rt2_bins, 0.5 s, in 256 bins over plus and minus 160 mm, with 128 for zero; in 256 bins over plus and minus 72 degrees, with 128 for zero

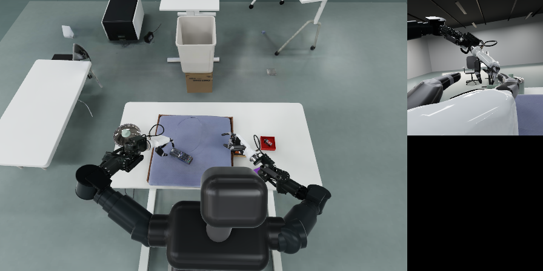R 441 -37 256, -17 95 25, 97 21 -11, 52, tips 9 147 167, 8 212 172, -6 152 121, -27 157 118, -48 161 114. L 416 241 174, -24 -43 -87, 88 -48 0, 50, tips 38 119 190, 41 182 195, 43 128 145, 61 132 143, 79 133 137. Camera -109 29 1241, 50 3 -86, 4 -100 -1

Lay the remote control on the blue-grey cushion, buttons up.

0 128 128 128 128 128 128 27 128 128 128 128 128 128 128 128 128 128 128 128 128 128 128 129 129 128 128 128 128 44 128 128 128 128 128 128 128 128 128 128 128 128 128 128 128
